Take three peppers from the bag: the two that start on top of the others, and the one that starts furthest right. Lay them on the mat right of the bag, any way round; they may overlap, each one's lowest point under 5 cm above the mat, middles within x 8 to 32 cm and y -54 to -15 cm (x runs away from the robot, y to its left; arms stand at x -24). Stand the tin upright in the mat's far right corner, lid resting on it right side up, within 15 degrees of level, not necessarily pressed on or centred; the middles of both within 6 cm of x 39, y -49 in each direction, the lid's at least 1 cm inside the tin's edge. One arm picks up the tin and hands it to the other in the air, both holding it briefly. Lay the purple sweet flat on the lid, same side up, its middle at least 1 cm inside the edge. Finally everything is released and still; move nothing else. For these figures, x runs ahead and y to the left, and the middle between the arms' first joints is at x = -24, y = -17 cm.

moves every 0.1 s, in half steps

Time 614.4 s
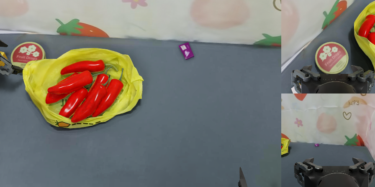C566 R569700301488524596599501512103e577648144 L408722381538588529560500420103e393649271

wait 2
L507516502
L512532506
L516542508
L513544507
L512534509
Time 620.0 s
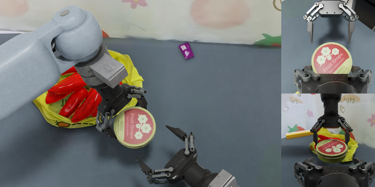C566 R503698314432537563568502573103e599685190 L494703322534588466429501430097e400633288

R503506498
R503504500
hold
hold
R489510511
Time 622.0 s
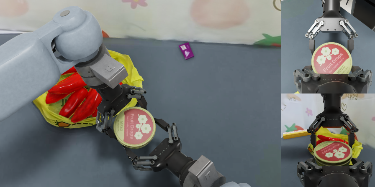C566 R494702321432537563568502573095e592691199 L494704322534588466429501430097e400633288

L502500499500500500514
L502500499500500500507
L500500500500500500505
hold
hold
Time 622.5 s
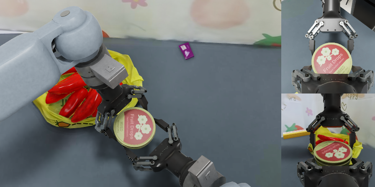C566 R494703321432537563568502573095e592691198 L494704322534588466429501430102e400633288

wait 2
L487486513
L476470524
R519502511500508500490 L452456546500488497500
R539504523500514500490 L432456556500478497500e466450476
R575512540500524500490e502492480 L421474552499460496491e450458453
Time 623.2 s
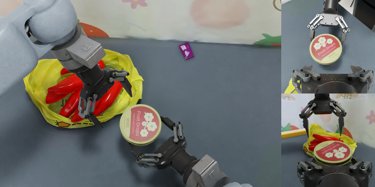C566 R498703323435538566572502570095e592691197 L485696329538587468434501425102e396627286

R603516556500532500490e501492476 L429486543499450493491
R617524561499538498490 L426498533498446491486
R617522561500538500490 L432498530498448491491
R615522559500538500490e487502493 L429498530498448491488
R621524563500538500490e492504506 L432496530498448491492
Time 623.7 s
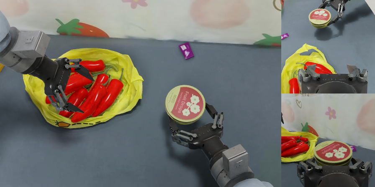C566 R530708340462537585592502540095e588691193 L465694340556583493482504402083e382623266

R615522562500536500490 L429498530498448491488
R618522562500538500490 L434498532501448492492
R616520564500538500490 L431498532499448493488
R618520562500538500490e499514541 L431496529498450491492
R619520564500538500490e511512553 L434498529498452491489
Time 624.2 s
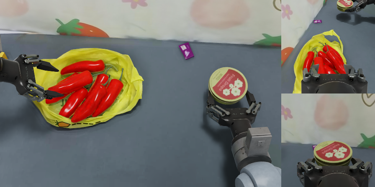C566 R560713356493537592600502507095e583694199 L447693349559578520530502405067e375620249

R616522564500536497490 L437500527499454493493
R616526564500540500490 L458498518499466496493
R615530562501544502490e484516571 L472498509499478496500
R596544551500528500490e527504560 L491498505500492497500
R575560543499508498490 L494502499
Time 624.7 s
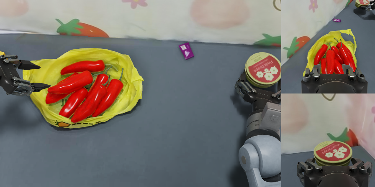C566 R585719369520537591597502478095e582697213 L438693352556576533551500414059e374618242

R551558526 L502500499
R531546514
R509534505e531492511
R506528501e535492508
R501514502
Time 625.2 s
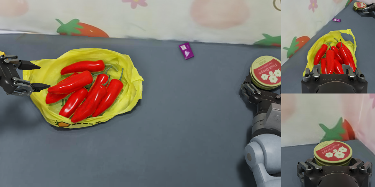C566 R592730372521537590597502477095e588696217 L438693352556576533550500414059e374618242

R498506501
hold
hold
hold
R503498500500500500514
R503498500500500500509
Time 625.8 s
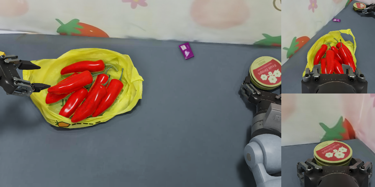C566 R592730373521537590597502477098e589696217 L438693352556576533550500413059e374618242

R500500500500500500507
hold
hold
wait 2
R496488482
R491476466
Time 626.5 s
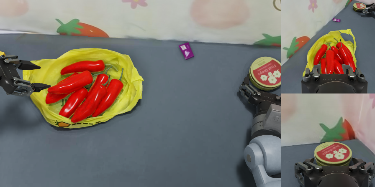C566 R591729371521537590597501477102e589695215 L438693352556576533550500413059e374618242

R485456448
R480444436e521484443
R459454464500492500496e525488470
R436472497500484500500
R408486529498478501488
